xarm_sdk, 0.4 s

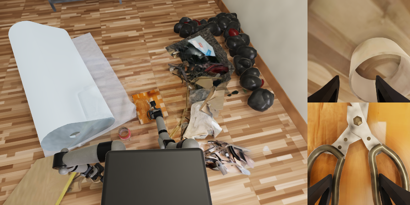R 544 -27 39, 46 18 -87, 35 -94 -1, 56. L 58 394 56, -2 0 -100, -77 63 1, 43. Camera -121 2 1422, 49 -2 -87, -3 -100 1
right.set_servo_cartesian([544.4, -27.4, 39.0, -179.1, -29.4, 19.8])
right.set_gripper_position(530)
left.set_servo_cartesian([58.3, 393.9, 56.1, 179.2, -0.4, -129.2])
left.set_gripper_position(410)

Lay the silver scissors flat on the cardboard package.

right.set_servo_cartesian([546.8, -25.4, 38.9, -178.9, -29.7, 19.7])
right.set_gripper_position(708)
left.set_servo_cartesian([62.1, 391.3, 36.9, 179.7, -0.2, -129.4])
left.set_gripper_position(0)
